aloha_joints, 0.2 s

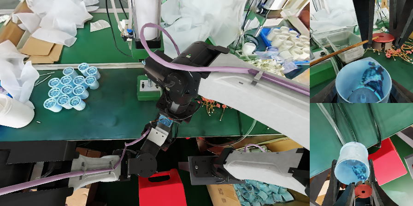R joints 46 85 73 -79 -4 76, 161 -123 183, -6 3 -100, -49 -87 0, 18. L joints -87 119 41 66 -57 -9, 159 -104 124, 86 -50 -11, -50 -86 -2, 51. Camera 21 -61 604, 42 -2 -91, -2 -100 1
[-1.526, 2.073, 0.721, 1.144, -0.992, -0.155, 0.57, 0.811, 1.487, 1.278, -1.378, -0.067, 1.322, 0.20]

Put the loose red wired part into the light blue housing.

[-1.526, 2.073, 0.721, 1.144, -0.992, -0.155, 0.45, 0.835, 1.518, 1.329, -1.396, -0.067, 1.353, 0.15]
